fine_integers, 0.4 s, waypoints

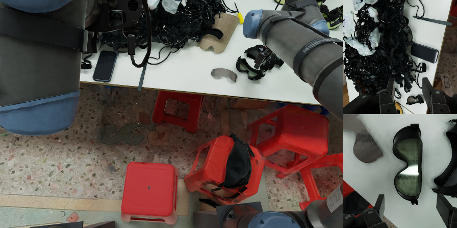R 610 -498 105, -4 -2 -100, 62 -79 -1, 70. L 483 89 441, 65 6 -76, -76 5 -64, 39. Camera 98 -20 776, 41 -10 -91, -10 -99 6
60989,-49756,10477,29625,10192,-742,6971,48342,8878,44111,-17614,18179,-5866,3935

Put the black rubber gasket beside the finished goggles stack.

61028,-49734,11699,29618,10190,-718,6994,48345,8873,44114,-17608,18169,-5864,3952
